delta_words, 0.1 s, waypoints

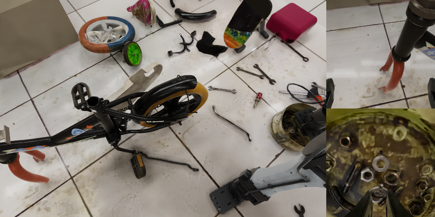R 519 666 217, 16 99 4, 29 0 -96, 17. L -406 398 -19, -37 54 75, 89 0 45, 98. Camera 702, 0 91 42, 100 0 0

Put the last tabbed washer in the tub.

R near 1 tipaway 0 open 16 L right 0
